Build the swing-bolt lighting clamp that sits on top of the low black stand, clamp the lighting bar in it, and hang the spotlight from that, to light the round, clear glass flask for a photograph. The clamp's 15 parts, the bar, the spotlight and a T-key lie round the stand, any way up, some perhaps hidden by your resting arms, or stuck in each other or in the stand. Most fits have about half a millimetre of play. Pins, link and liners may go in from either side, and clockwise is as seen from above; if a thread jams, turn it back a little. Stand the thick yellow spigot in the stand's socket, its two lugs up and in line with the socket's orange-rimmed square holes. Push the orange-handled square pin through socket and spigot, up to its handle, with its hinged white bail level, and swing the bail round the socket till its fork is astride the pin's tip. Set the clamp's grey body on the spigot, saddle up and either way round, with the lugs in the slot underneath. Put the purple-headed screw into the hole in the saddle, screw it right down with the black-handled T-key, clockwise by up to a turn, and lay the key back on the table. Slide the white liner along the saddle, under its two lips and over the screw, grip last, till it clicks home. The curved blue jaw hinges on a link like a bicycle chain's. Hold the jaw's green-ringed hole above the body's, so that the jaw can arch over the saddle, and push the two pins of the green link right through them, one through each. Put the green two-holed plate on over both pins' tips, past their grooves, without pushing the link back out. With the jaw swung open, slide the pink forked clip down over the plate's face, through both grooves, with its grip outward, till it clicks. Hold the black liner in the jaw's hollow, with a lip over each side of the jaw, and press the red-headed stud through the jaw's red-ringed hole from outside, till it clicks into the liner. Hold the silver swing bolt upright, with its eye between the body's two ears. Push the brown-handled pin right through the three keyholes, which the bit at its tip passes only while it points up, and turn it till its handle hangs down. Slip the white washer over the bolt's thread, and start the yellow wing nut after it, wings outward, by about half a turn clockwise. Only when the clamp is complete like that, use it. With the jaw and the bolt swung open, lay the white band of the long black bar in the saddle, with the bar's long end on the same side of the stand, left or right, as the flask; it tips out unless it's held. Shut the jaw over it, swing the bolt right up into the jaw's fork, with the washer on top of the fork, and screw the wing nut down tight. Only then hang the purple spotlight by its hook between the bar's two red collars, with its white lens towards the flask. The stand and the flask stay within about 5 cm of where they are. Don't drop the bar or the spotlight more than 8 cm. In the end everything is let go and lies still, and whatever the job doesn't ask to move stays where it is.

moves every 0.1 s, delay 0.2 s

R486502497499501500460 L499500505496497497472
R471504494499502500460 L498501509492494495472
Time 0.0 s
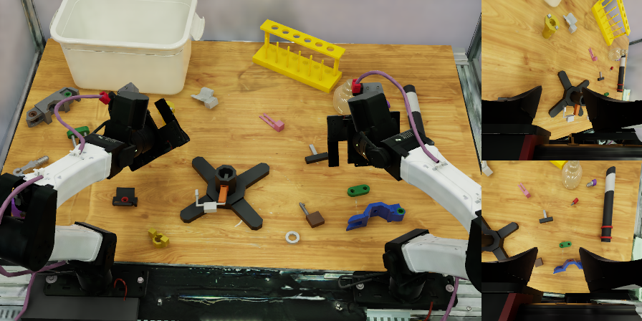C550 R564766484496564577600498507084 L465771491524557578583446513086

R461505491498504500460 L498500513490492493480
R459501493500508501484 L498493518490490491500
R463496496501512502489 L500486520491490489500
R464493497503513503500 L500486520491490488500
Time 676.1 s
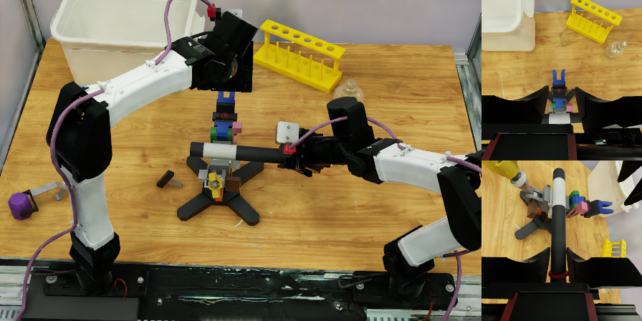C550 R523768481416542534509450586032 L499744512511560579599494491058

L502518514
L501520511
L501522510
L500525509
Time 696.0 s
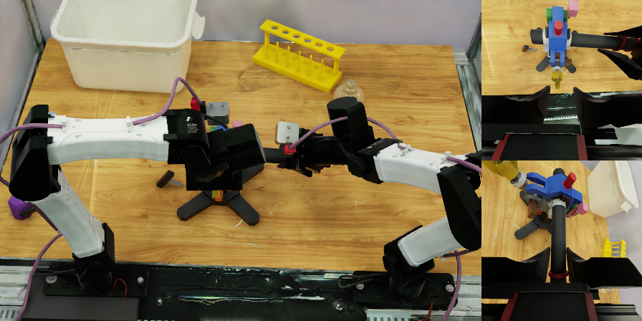C550 R523768481416542534509450586032 L494754452512571570599487497051

L491512509503495501500
L493514509502497501500
L495513510502497500500
L495512509
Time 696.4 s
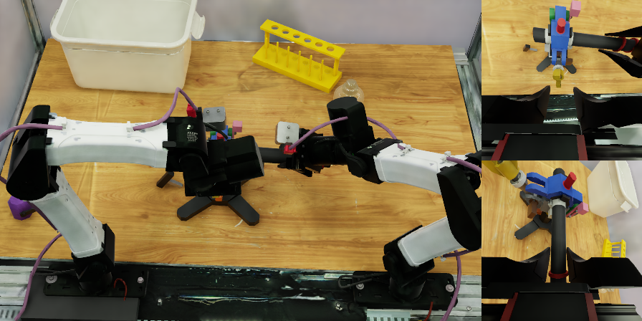C550 R523768481416542534509450586032 L493755452510569571599487499051

L496509507
L496506506
L495506505
L493506504
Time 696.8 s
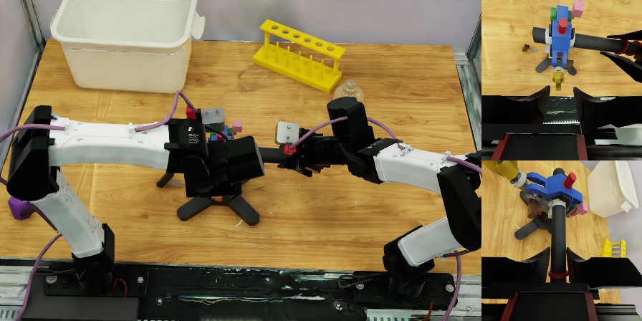C550 R523768481416542534509450586032 L494757454510569572599486500051

L493506504
L494505503
L497502503
L499500502
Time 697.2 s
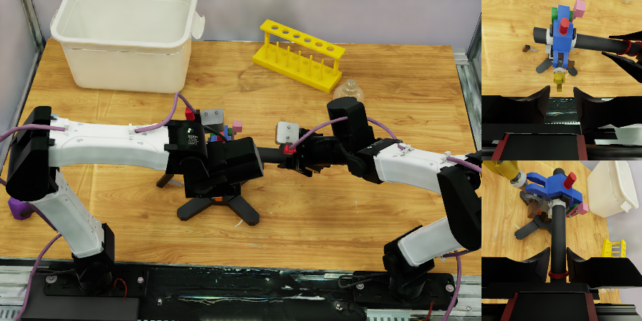C550 R523768481416542534509450586032 L492758454508569572599487501051

L499500501
hold
hold
hold
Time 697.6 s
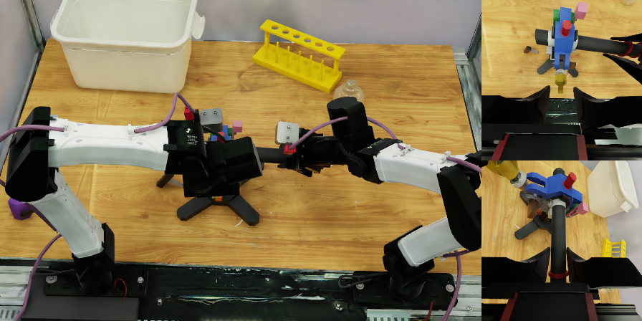C550 R523768481416542534509450586032 L492758455508568573599487501051

hold
L500505502500501500491
L500509504500502499491
L500509504500502499494
L503507504
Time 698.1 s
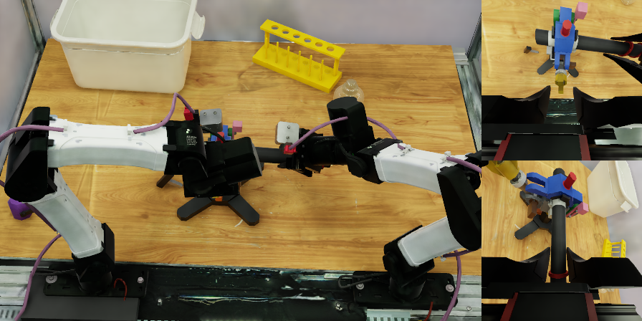C550 R523768481416542534509450586032 L491760455508568573599488500043

L506505503
L506507503
L505508503
L505508503
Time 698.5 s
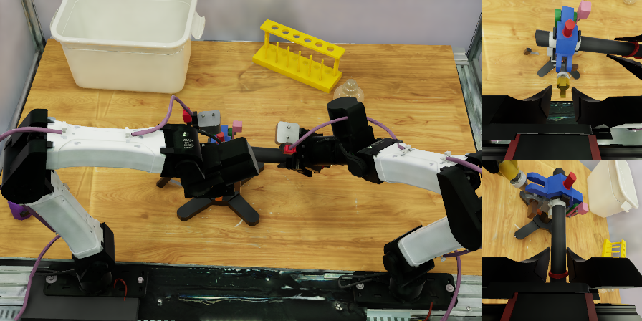C550 R523768481416542534509450586032 L491762457509567573599487500043

L505508503
L505506501
L505505499
L505503498
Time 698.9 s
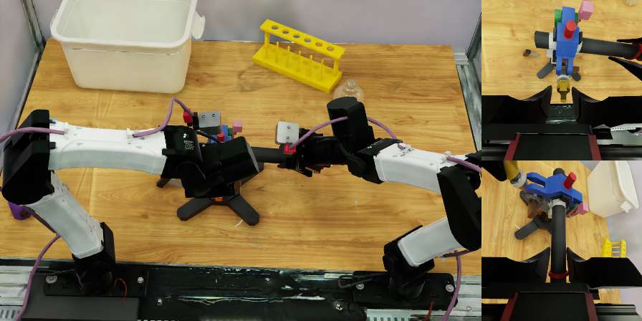C550 R523768481416542534509450586032 L491764459509567574599487500043

L504503497
L503503497
L503503497
L503503497
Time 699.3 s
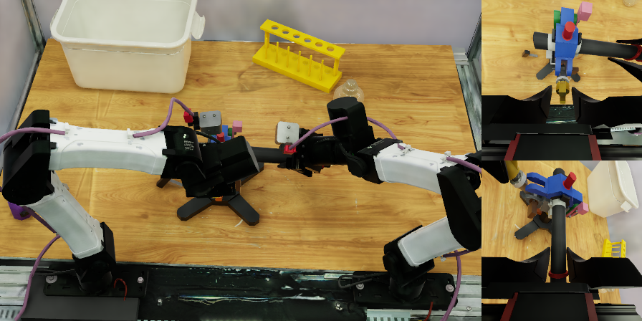C550 R523768481416542534509450586032 L492763459510567574599486499043

L503503497
L502503498
L501502498
L501502499
hold
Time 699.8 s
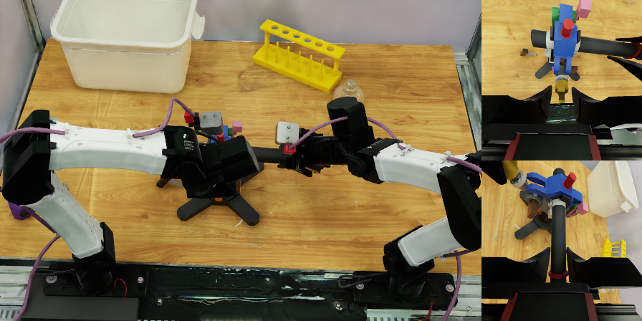C550 R523768481416542534509450586032 L492764458511568573599486499043

hold
L500500500500500500460
L500499500501500500460
L500499500501500500470
